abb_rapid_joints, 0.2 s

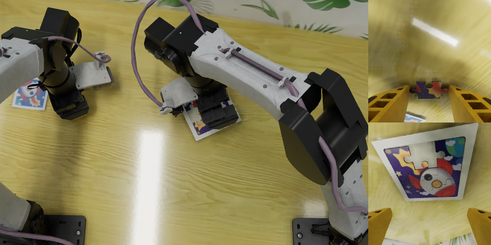R joints 48 125 101 -78 11 -60, 277 -56 57, 2 -27 -96, 95 31 -7, 93. L joints -11 102 59 -49 0 55, 285 255 13, -2 1 -100, -91 -41 2, 49. Camera -6 -9 857, 27 2 -96, 1 -100 -2
T_ROB_R: MoveAbsJ [47.6,124.6,101.3,-77.8,11.4,-59.7], vmax, fine, tool0;
T_ROB_R: g_MoveTo 93.4;
T_ROB_L: MoveAbsJ [-11.1,101.5,59.5,-49.3,0.2,54.7], vmax, fine, tool0;
T_ROB_L: g_MoveTo 49.5;

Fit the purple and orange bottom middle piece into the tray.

T_ROB_R: MoveAbsJ [43.4,118.0,95.2,-76.8,9.5,-57.8], vmax, fine, tool0;
T_ROB_R: g_MoveTo 93.9;
T_ROB_L: MoveAbsJ [-11.5,98.5,63.3,-50.9,0.5,54.2], vmax, fine, tool0;
T_ROB_L: g_MoveTo 43.4;
